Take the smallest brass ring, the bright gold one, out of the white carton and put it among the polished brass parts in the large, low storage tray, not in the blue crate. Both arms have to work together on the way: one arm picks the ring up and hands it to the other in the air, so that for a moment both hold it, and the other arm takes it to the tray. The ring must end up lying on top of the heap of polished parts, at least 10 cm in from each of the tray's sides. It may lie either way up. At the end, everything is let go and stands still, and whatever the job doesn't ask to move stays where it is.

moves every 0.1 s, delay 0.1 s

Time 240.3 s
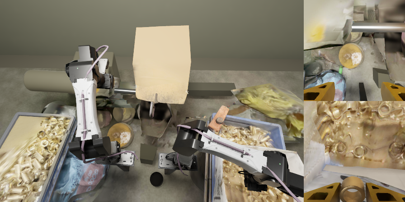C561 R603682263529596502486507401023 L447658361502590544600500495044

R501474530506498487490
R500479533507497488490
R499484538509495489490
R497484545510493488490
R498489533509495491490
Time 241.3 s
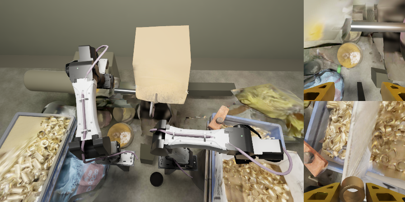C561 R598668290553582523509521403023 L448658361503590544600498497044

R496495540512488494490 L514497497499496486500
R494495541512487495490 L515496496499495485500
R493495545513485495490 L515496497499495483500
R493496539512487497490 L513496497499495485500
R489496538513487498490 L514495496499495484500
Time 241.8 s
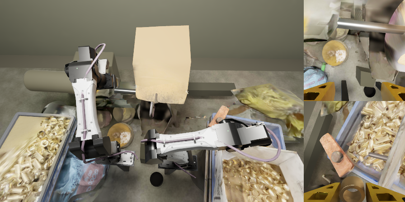C561 R595665306554572542530530410023 L452658360514589542598483503044

R487495541514485497490 L516495495498495483500
R487496536512487498490 L514496496499496485500
R482496536513486499490 L516496496498496485500
R479496537514485499490 L517495495498495484500
R481496531512487500490 L514495495498496486500
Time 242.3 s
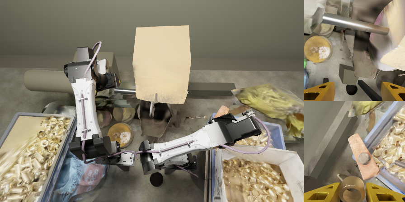C561 R589663319549562561548538421023 L457658359526587541594468509044

R477496531512485501490 L515495494498495484500
R474495533513483500490 L516494493497495483500
R477497528511486501490 L514493494498496485500
R473496527512485502490 L515492493498496484500
R470495528512483502490 L517492493498495483500
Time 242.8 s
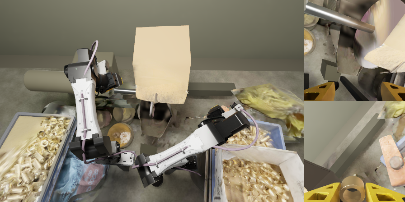C561 R579661330539551577564545438023 L461658358537584539587454517044

R474497523510485503490 L515493493498496486500
R471497522510484504490 L515492493498496485500
R466497524511481504490 L517491493497496483500
R471497520509484504490 L514492494498497485500
R468497518509483505490 L515491495498497484500
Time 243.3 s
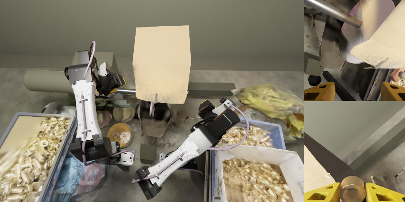C561 R565659338519539590577551462023 L467658356549579537576441525044

R465496519510481504490 L517491494497496483500
R471497515507484504490 L514491495498497486500
R468498514507483506490 L515489495498497485500
R464497516508480505490 L517489494497497483500
R456497517508476506490 L519489493495497481500
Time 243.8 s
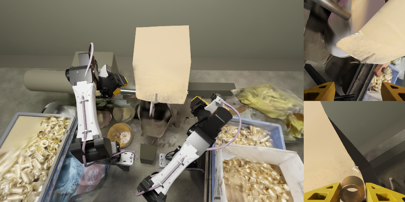C561 R555658343501530595582554482023 L471658355558574535566433532044

R453498516508475507490 L520489493495497479500
R453498514507474507490 L521488493494498479500
R453499511506474507490 L521488493494498479500
R453499510505474507490 L522487493493499479500
R453500510503474508490 L522487492493499479500
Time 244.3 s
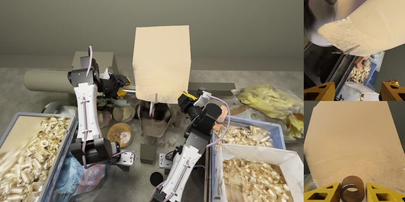C561 R534655348465516592580556521023 L477657353572562532547423543044

R454502509502474508490 L522487491492500478500
R455503509501474508490 L523486490492501478500
R454504507500474507490 L523486490491502479500
R453504506499474507490 L523485490491503479500
R455504504499475507490 L521485491492503480500
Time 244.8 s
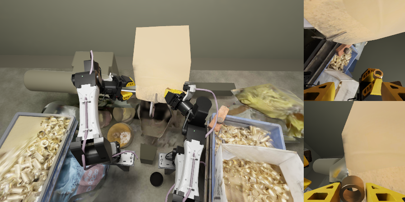C561 R515653351435506576565556551023 L484656351583549526529421554044

R460505503498478506490 L519486492493503482500
R466506502497481505490 L516487492493503484500
R478505500497487504490 L512487493496503488500
R482505500497490503490 L508488494499502491500
R482503500498490503490 L506490496500502494500
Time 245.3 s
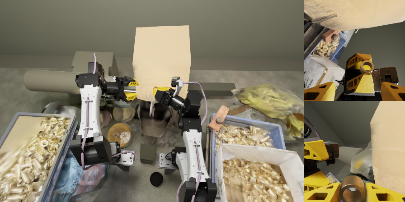C561 R504653352421503561551558563023 L488655350589539522519422560044

R481503500498490503490 L506492496501502495500
R484504500497491502490 L505492496502502495500
R486503500498492502490 L505492496502502495500
R487502500498492502490 L504493496502502496500
R487502500498493502490 L503494497
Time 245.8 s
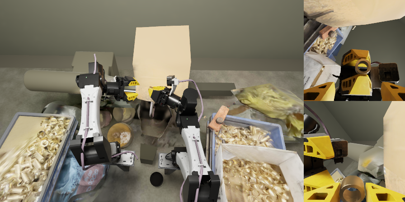C561 R499653352415501553543558569023 L489653349591535521517422560044

R487502500498493502490 L501497499
R489501500499494502490
R492501500498495501490
R495502500498496501490
R496502500498497501490
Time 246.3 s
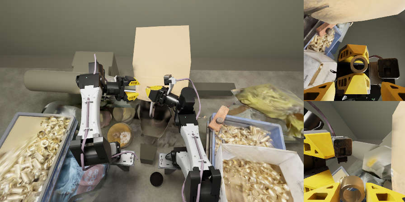C561 R496653352413500549540559571023 L489653349592534520516421559044

R496501500498497501490
R496501500498497501490
R497500500
R498499500
R498498499
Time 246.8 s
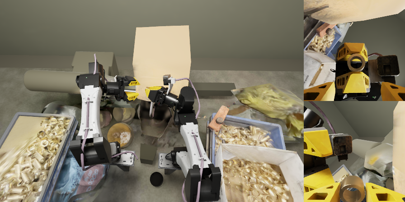C561 R495654352412501547538560570023 L489653349592534520516421559044

R499498500
R500498500
R500498501
R500498501
R501498501
R500498500
R500498500
R500498500
R500498500
R500498500
R501498500
R500498500
R500498500
R500498500
R501498500
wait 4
L508503501
L514506502
L518510499496499500500
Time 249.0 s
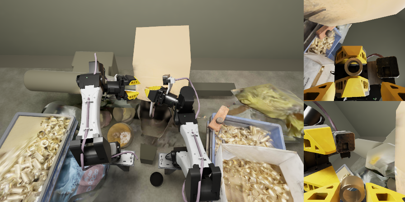C561 R495654351411500546537560571023 L491652352592533522518417553044

L512511494491498500500
L510511495490497500500
L509511497492498500500
L510511496493499500500
L509511496494499500500
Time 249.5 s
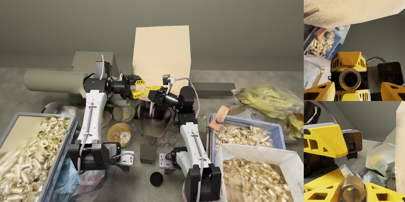C561 R495654351411500546537560571023 L496654352592534521517419556043

L508511496495498500500
L508510496495498500500
L507510496495499500500
L505509496495499500500
L502509496496499500500
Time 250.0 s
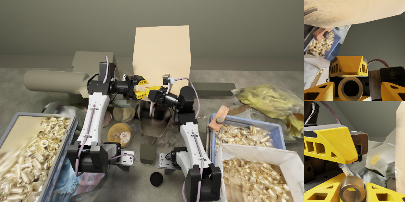C561 R495654351411500546537560571023 L499655352592534521517419557043

L501508496496499500500
L501507496
L501506496
L501506496
L501505496
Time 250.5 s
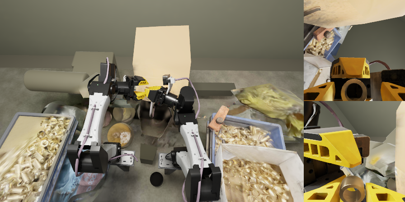C561 R495654351411500546537560571023 L499656352592534521516421559043

L501503498
hold
hold
hold
L500500500501500500468
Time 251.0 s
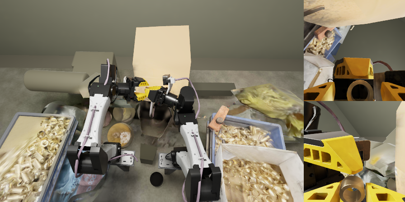C561 R495654351411500546537560571023 L499657351592535520516422560043

L500500500501500500468
L500500499500500500484
L500501499500500500488
L500500499500500500488
L500501499500500500488
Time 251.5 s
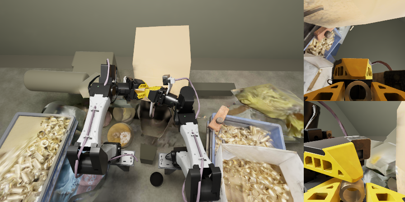C561 R495654351411501546537561571023 L499657351592534521516421559024

hold
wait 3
R500499501500501500521
R500500501500501500521
R500500501500501500513
L500497501
